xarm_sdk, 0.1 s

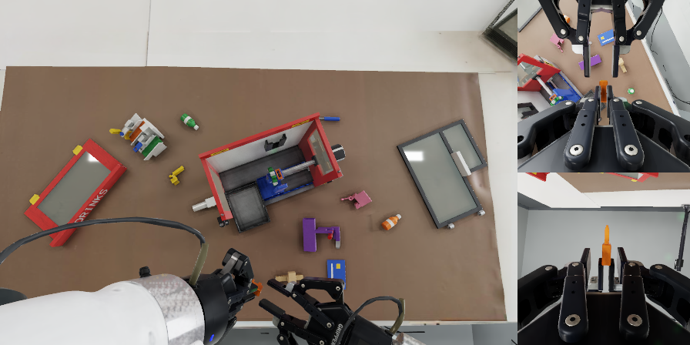R 330 -9 442, 40 83 -39, -91 38 -13, 31. L 340 29 454, -6 -42 -90, -92 38 -11, 9. Camera 451 20 890, 14 -2 -99, 0 -100 2
right.set_servo_cartesian([329.9, -8.5, 442.3, -161.6, 65.7, -95.8])
right.set_gripper_position(297)
left.set_servo_cartesian([340.3, 28.6, 454.2, -172.9, -24.3, -115.2])
left.set_gripper_position(92)

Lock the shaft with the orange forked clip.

right.set_servo_cartesian([319.2, -26.0, 447.0, -164.7, 65.6, -98.6])
right.set_gripper_position(295)
left.set_servo_cartesian([340.4, 28.7, 454.3, -173.0, -24.3, -115.0])
left.set_gripper_position(1)
